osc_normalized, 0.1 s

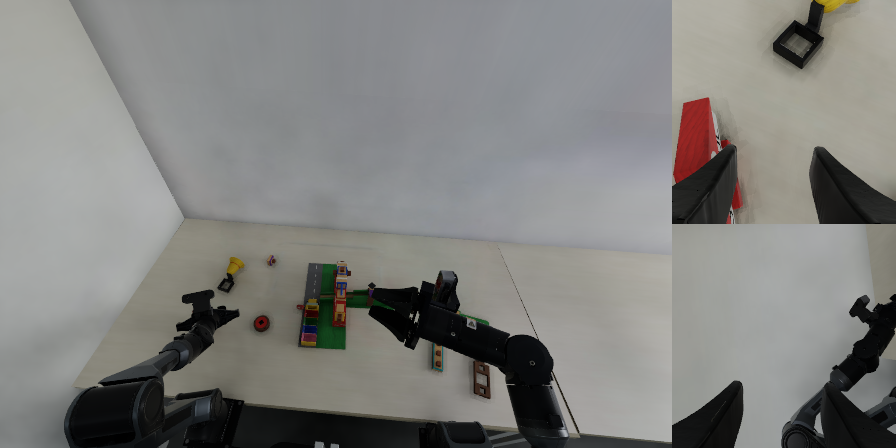R 144 -77 462, 32 94 -10, -16 -5 -99, 44. L 248 382 101, 61 30 -73, 39 -92 -6, 42. Camera -93 -7 906, 69 4 -72, 10 -99 3

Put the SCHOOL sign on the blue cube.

[0.000, 0.000, 0.000, 0.000, 0.000, 0.000, 0.10, -0.020, 0.023, -0.004, -0.006, -0.003, 0.045, 0.17]
